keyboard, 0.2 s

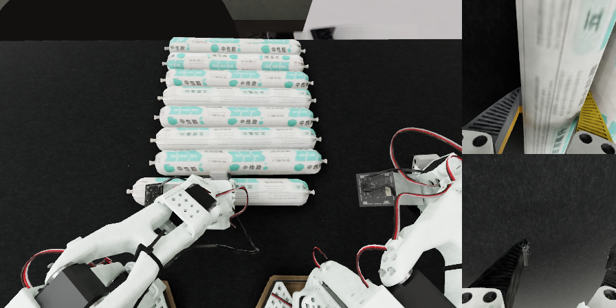R 272 365 117, 22 95 20, -3 -20 98, 56. L 5 430 127, 21 94 25, 1 -26 97, 40. Camera 455, 2 90 43, 100 -2 0

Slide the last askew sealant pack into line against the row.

R> d5 f1 s2 x1 L> d5 x15
